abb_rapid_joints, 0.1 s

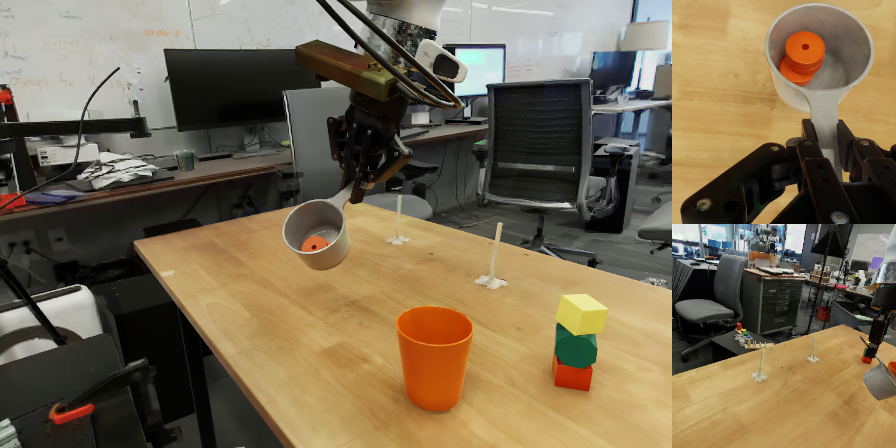R joints -11 11 18 -122 17 123 -18, 516 121 181, -17 29 -94, -20 92 32, 20. Camera 194 -352 313, 50 81 -30, 84 -54 -5
MoveAbsJ [-11.5,10.7,17.9,-122.2,17.4,123.3,-17.7], vmax, fine, tool0;
g_MoveTo 19.7;

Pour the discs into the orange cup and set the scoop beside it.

MoveAbsJ [-16.6,10.0,17.1,-121.8,22.0,121.2,-40.1], vmax, fine, tool0;
g_MoveTo 0.3;
